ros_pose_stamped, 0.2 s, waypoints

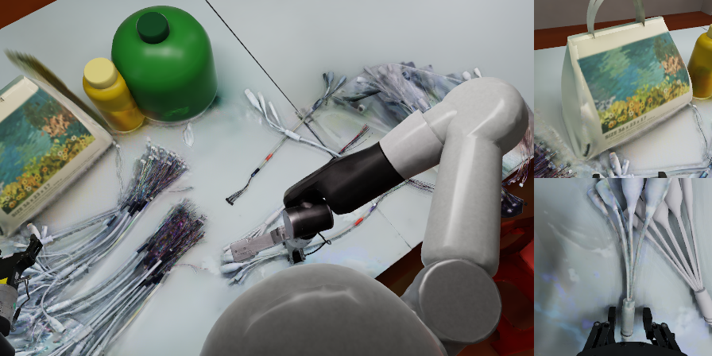R 247 -165 21, 4 10 -99, 94 -33 0, 33. L 567 317 169, 78 -24 -58, -29 -96 0, 69. Camera 108 2 1091, 28 -20 -94, -59 -81 0
right_pose: {position: {x: 0.2467, y: -0.1647, z: 0.0211}, orientation: {x: -0.815, y: -0.578, z: -0.044, w: 0.030}}
right_gripper: {position: 0.0331}
left_pose: {position: {x: 0.5665, y: 0.3170, z: 0.1686}, orientation: {x: 0.880, y: -0.130, z: 0.453, w: 0.067}}
left_gripper: {position: 0.0694}

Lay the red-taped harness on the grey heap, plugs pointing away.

right_pose: {position: {x: 0.2436, y: -0.1670, z: 0.0125}, orientation: {x: -0.816, y: -0.576, z: -0.042, w: 0.031}}
right_gripper: {position: 0.0295}
